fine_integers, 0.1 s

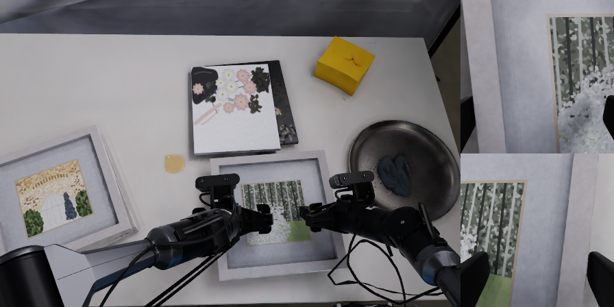R 227 -233 75, 43 34 -84, 16 -94 -30, 80. L 220 -54 68, 34 -26 -90, -6 -97 25, 100. Camera 1 3 860, 42 -6 -91, -5 -100 4
22734,-23256,7460,-27263,-1261,-6581,7969,22016,-5363,6828,28328,-199,5114,9980

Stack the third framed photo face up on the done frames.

22323,-21241,12646,-26882,-1662,-6232,7838,21971,-6461,13724,27246,-377,5402,9980
